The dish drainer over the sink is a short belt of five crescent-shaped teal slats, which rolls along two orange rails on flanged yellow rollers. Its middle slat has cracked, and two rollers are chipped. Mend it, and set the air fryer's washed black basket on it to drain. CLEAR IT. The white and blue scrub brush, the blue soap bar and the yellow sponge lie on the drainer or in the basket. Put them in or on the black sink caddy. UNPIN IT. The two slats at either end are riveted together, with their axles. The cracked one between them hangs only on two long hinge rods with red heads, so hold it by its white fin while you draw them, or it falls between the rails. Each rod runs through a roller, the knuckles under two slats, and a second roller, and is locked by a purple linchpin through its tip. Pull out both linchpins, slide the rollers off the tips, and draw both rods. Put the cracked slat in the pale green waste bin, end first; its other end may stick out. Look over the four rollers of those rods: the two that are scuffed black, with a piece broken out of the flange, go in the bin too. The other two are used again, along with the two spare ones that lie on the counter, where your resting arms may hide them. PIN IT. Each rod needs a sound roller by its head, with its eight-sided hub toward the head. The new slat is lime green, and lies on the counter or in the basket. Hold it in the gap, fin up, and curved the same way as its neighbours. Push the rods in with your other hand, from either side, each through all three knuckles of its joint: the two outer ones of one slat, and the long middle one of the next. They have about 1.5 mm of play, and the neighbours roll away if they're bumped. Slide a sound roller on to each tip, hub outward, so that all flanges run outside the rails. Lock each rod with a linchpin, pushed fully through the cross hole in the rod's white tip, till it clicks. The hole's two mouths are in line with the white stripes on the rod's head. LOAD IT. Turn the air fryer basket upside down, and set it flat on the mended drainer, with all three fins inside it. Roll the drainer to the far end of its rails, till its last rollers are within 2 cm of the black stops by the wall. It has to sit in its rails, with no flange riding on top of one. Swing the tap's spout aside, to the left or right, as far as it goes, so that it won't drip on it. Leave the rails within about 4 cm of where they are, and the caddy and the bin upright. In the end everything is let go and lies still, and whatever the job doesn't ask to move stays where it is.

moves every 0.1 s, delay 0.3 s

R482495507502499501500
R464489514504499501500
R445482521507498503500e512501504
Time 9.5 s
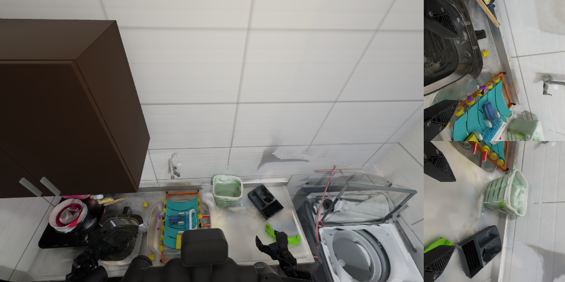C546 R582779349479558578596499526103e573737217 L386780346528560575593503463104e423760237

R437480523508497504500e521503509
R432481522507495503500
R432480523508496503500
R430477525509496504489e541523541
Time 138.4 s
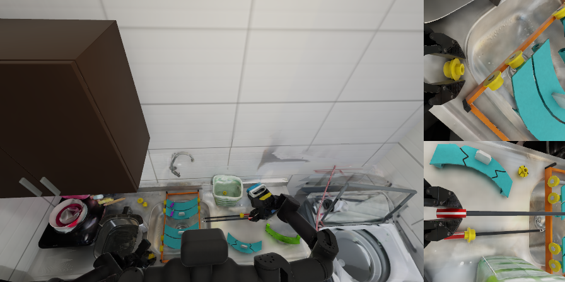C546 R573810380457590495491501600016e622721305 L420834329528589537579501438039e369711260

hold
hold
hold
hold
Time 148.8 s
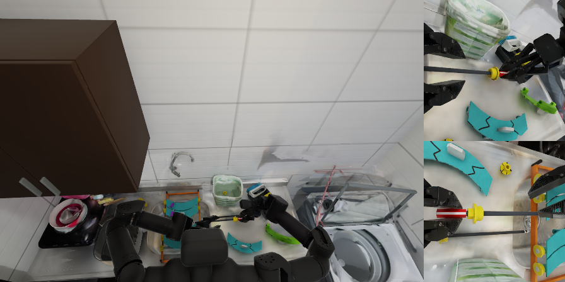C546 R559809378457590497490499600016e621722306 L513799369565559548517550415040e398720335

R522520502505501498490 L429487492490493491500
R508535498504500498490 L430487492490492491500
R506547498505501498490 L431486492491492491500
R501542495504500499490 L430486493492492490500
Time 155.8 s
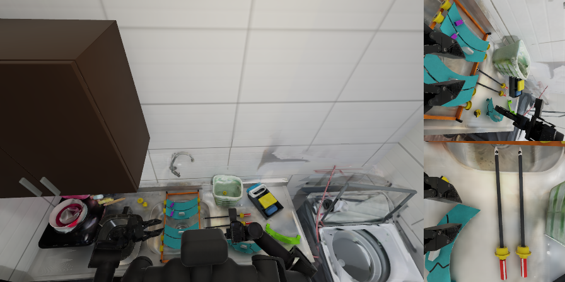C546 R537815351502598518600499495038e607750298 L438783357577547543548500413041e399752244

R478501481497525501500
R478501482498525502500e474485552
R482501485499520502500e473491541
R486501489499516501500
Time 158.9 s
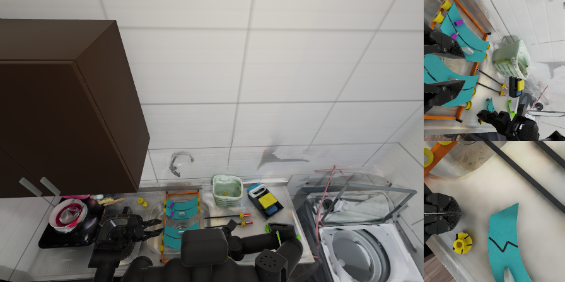C546 R523829338500600500578500437001e600740324 L438783357577547543548500413041e399752244

R520496492500501500515e516486494
R530498485500500500511e525482486
R529499487500501499511
R520500491500501499507
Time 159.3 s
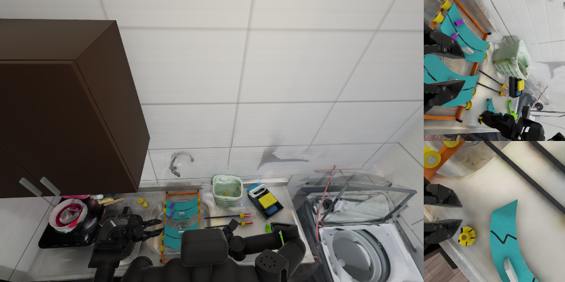C546 R526824336499600500578501437025e604736323 L438783357577547543548500413041e399752244

R510502495500500500505
R506505496
R503513499
R502520500
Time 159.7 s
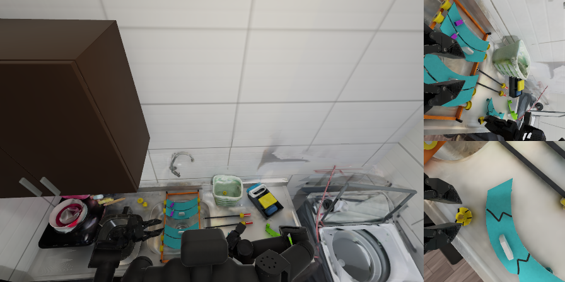C546 R534824332500600500578500437036e610732319 L438783357577547543548500413041e399752244

R502515500500501500463
R501505499500500500463
R501501500500500500472
R501501501500500500480
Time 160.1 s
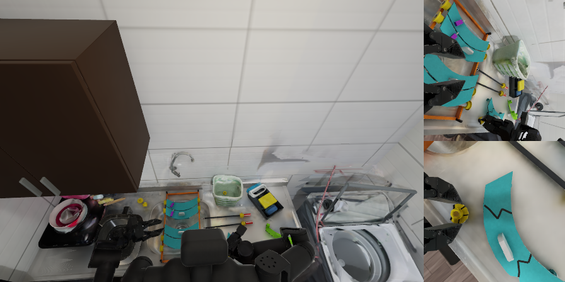C546 R535829331499600500577501437032e610733318 L438783357577547543548500413041e399752244

R501500501500500500480
R501500501500500500480
hold
hold
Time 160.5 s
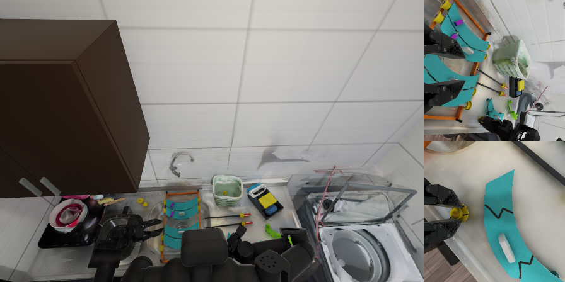C546 R535830331499600500578501437020e610733317 L438783357577547543548500413041e399752244

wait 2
R500484501
R500467502
R497463511502499500490
R497469518503497500490
R497464532504494499490
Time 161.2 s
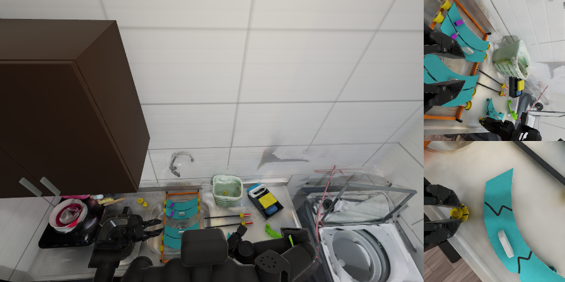C546 R536824330500600499578499437020e611731318 L438783357577547543548500413041e399752244

R498456545505492498490
R497451556508492499490
R498451557508492499490
R499452557507491498490
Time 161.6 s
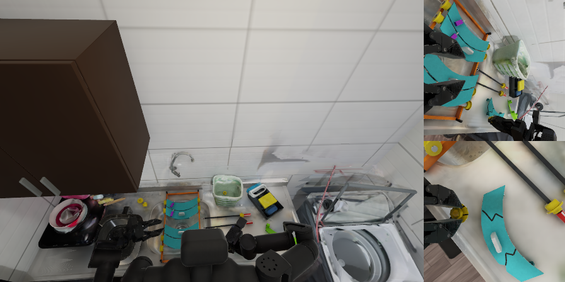C546 R536811340503600501582499443020e612724321 L438783357577547543548500413041e399752244

R499453558508491498490
R499457559508492498490
R499460559507491498490e491472516
R500466561507491498490e489474517
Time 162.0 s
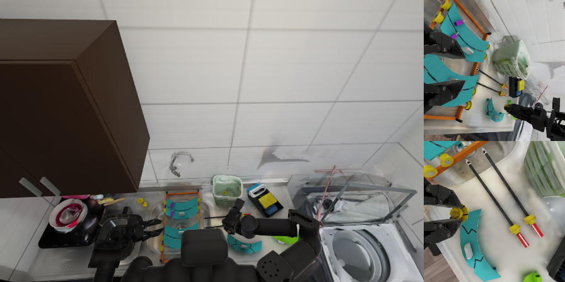C546 R536793361505599510589500454020e612714326 L438783357577547543548500413041e399752244

R501470563508492498490
R501481564507492498490
R500487567507491498490
R501494568507491498490
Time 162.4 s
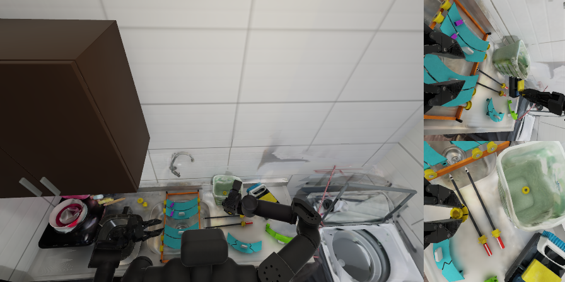C546 R537781381506598517594501465020e609706331 L438783357577547543548500413041e399752244

R501497568506491498490
R503503561505492498490
R504506556505493499490
R504516535502495499490
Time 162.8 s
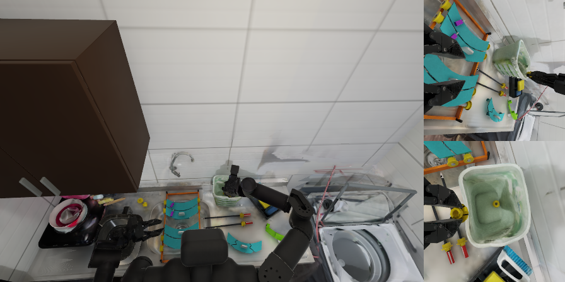C546 R538778411505596528598501480020e600702340 L438783357577547543548500413041e399752244

R504523519499497499490
R502539505495498500490e484520507
R504551499493500500490e481527506
R502557495493500501490
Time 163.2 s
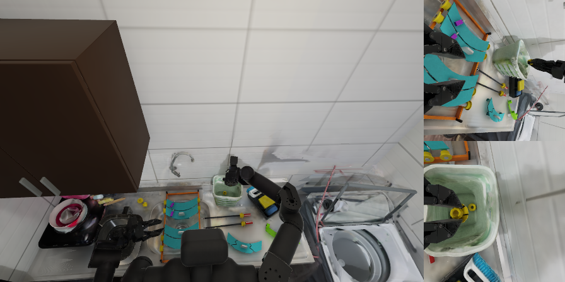C546 R539783427503595531599501488020e591703346 L438783357577547543548500413041e399752244

R501554496495500500490
R503551496497500499490
R502550495
R502545495
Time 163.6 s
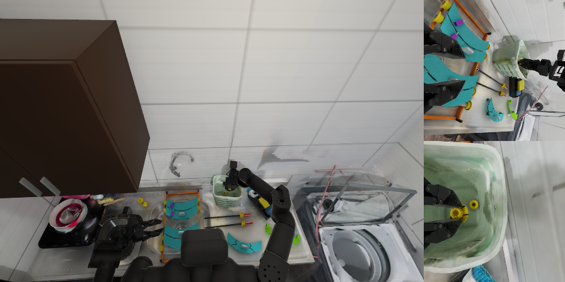C546 R541802427502597524599501487020e584711348 L438783357577547543548500413041e399752244

R501539496e485523499
R500522497499500500514e490516499
R497509497498500501511
R497500500500500501509
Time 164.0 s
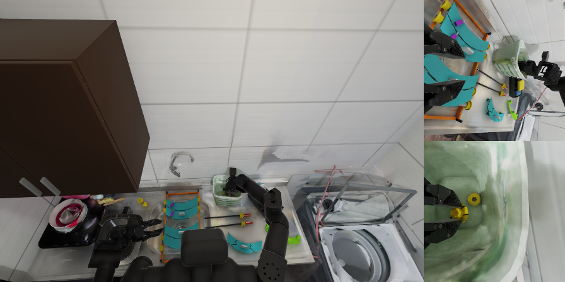C546 R543820426504597523599499488020e579718348 L438783357577547543548500413041e399752244

R497499501
R498499500
R498500500
hold
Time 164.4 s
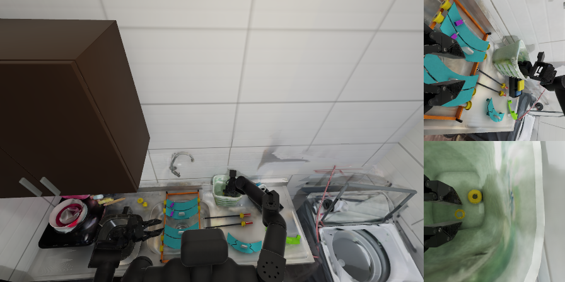C546 R543822425503598522599500487029e578721348 L438783357577547543548500413041e399752244

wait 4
R498481501
R497462502
R496446505502499500500
R496441506503499500500
R495440505506499500500
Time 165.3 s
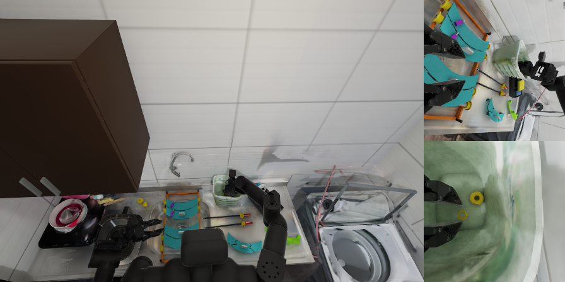C546 R542818425503598521599500487030e579720348 L438783357577547543548500413041e399752244

R496439506508499500500e522490492
R499452502508498500500e521495490
R501466499507496501500
R516480489506489500500
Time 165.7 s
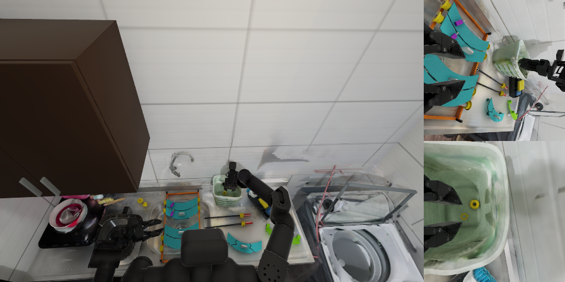C546 R540792427505596528599499488030e588711346 L438783357577547543548500412041e399752244

R527483483507482501500
R536489471507478501508
R535493462508475502508
R532497454507474503517
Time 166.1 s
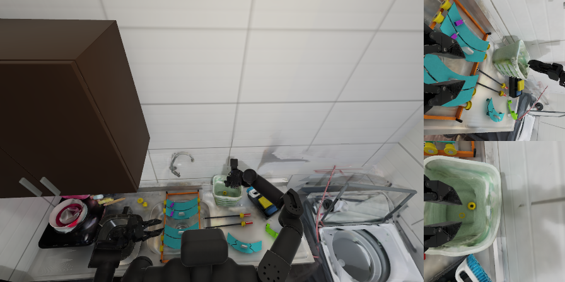C546 R544782423498592538600501504030e600709338 L438783357577547543548500412041e399752244

R531499449506475503514e544498440
R528503447506475503520e538496435
R526507446505475504514
R523515446504475504515
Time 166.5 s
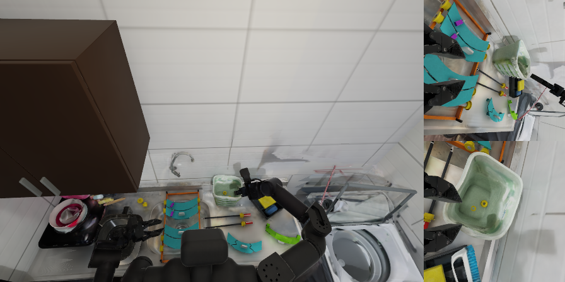C546 R556780407478587544591502542045e618705318 L438783357577547543548500412041e399752244

R522521447504475505510
R520530445502475506509
R520535446501476506506
R520540448500476506500
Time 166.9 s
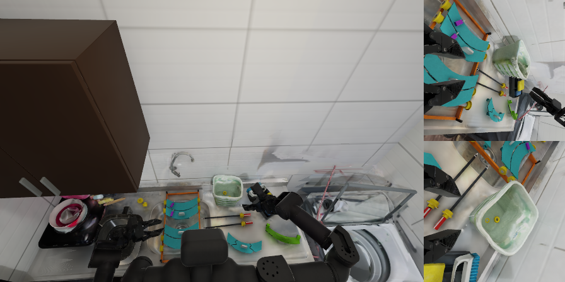C546 R564783388456580540568501573063e628702295 L438783357577547543548500412041e399752244

R521543450500476506500
R520545452500476507500
R518546453500476507500
R518547454500475506500
